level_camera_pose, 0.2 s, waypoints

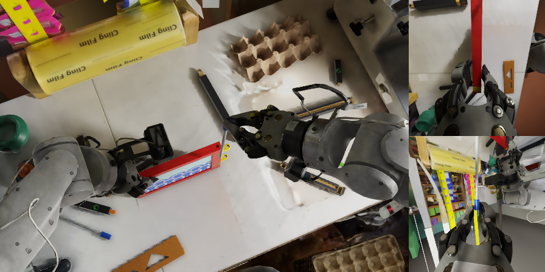R 45 707 244, -77 52 36, -47 -8 -88, 11. L -114 913 208, 46 86 19, 38 1 -93, 19. Camera 1063, 0 95 30, 100 0 0
R511677311423552536453492412011 L472728302546586519538501407019

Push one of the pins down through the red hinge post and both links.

R511677313422551536455495411000 L472728302546586519538501407003
